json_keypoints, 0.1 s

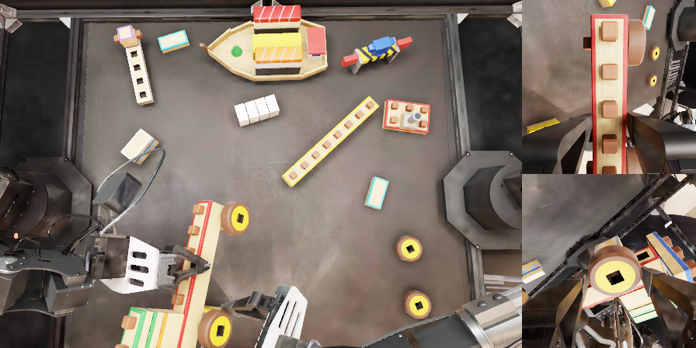R -187 75 223, -1 76 -65, -76 41 50, 51. L -97 117 214, -3 -66 -75, 0 -75 66, 31. Camera -29 15 697, 13 0 -99, -1 -100 0
{"right": {"points": [-186.1, -16.4, 300.8, -159.8, 60.6, 205.8, -213.8, 89.9, 240.8]}, "left": {"points": [-93.8, 196.9, 304.0, -97.0, 98.2, 231.1, -97.0, 136.5, 197.2]}}

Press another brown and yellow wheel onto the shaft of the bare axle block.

{"right": {"points": [-184.8, -11.7, 296.9, -174.4, 73.8, 212.0, -197.5, 86.2, 227.1]}, "left": {"points": [-93.1, 196.8, 303.4, -96.2, 109.7, 220.3, -96.3, 124.7, 207.1]}}
